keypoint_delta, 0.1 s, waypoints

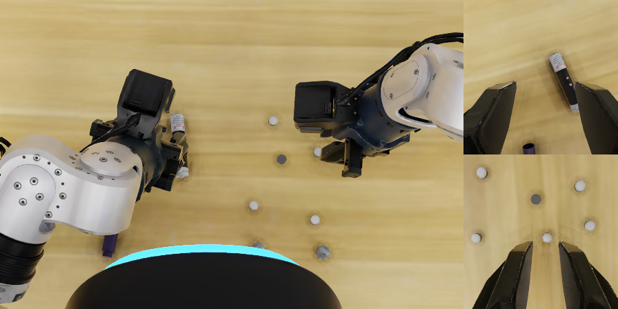R 101 810 263, -38 93 2, 8 2 100, 20. L -62 793 266, 16 83 54, 95 1 -30, 44. Camera 842, 1 95 30, 100 -1 0

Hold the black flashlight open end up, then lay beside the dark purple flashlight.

R499500499502500506501500497 L524501496491498513478500496
